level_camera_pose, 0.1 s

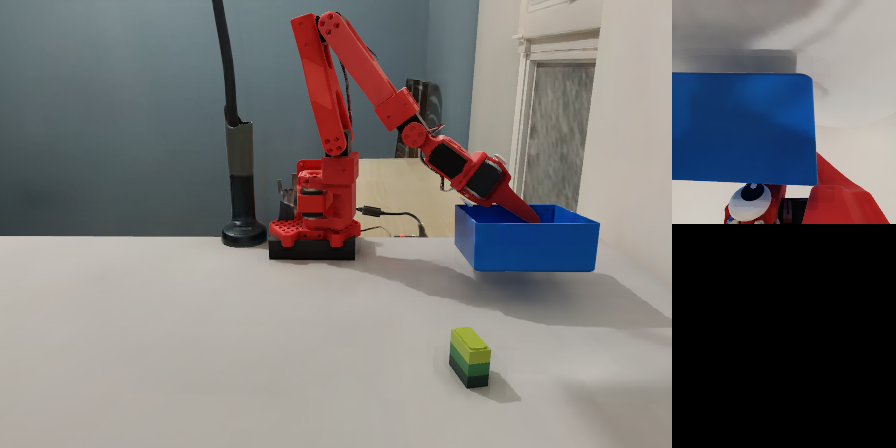R 207 156 523, 80 58 -15, 9 14 99, 3. Camera 215, 0 30 96, 100 1 0
R552539381580558485509514599003

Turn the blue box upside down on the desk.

R552533381583554484505521598000
